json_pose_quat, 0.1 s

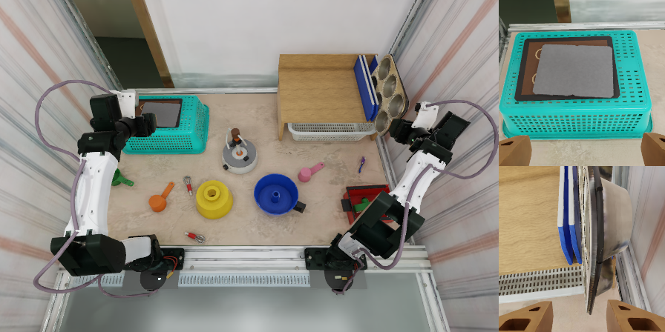R 364 -498 266, 87 1 -49, -7 -99 -15, 29. L 369 322 291, 79 0 -61, 0 -100 0, 62. Camera -168 -28 960, 48 1 -88, 0 -100 -1
{"right": {"position": [0.364, -0.498, 0.266], "rotation": [0.046, -0.859, 0.067, -0.505], "gripper": 0.029}, "left": {"position": [0.369, 0.322, 0.291], "rotation": [0.001, -0.898, 0.001, -0.440], "gripper": 0.062}}

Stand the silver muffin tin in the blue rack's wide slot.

{"right": {"position": [0.360, -0.501, 0.269], "rotation": [0.040, -0.808, 0.051, -0.586], "gripper": 0.028}, "left": {"rotation": [0.000, -0.898, 0.001, -0.440]}}
